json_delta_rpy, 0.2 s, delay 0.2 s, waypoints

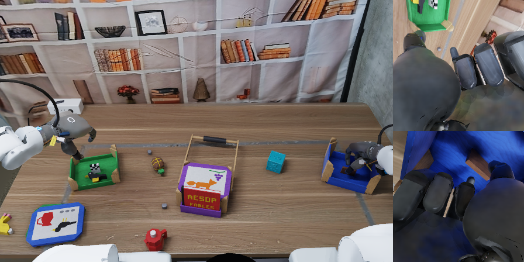R 587 -525 37, 0 0 -100, -91 41 0, 32, tips -61 -143 232, -59 -184 231, -28 -136 138, -7 -141 132, 7 -152 120. L 546 383 228, 29 21 -93, 93 -28 23, 51, tips -70 137 222, -70 199 222, -32 148 126, -15 158 120, 5 162 111. Camera -182 47 963, 73 -2 -68, -4 -100 -1

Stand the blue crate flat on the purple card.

{"right": {"position": {"x": -1.0, "y": 0.2, "z": -7.9}, "grip": 0.35, "thumb": {"thumb_x": 0.5, "thumb_y": -1.0, "thumb_z": -0.2}, "index": {"index_x": 0.1, "index_y": 0.2, "index_z": 0.0}, "middle": {"middle_x": 0.0, "middle_y": 0.0, "middle_z": -0.1}}, "left": {"position": {"x": 0.0, "y": 0.0, "z": 0.2}, "rotation": {"roll": 0.2, "pitch": 0.1, "yaw": -0.8}, "grip": 0.54, "thumb": {"thumb_x": -0.1, "thumb_y": 0.3, "thumb_z": 0.0}, "index": {"index_x": 0.2, "index_y": -0.4, "index_z": 0.0}, "ring": {"ring_x": 0.0, "ring_y": 0.1, "ring_z": -0.1}}}
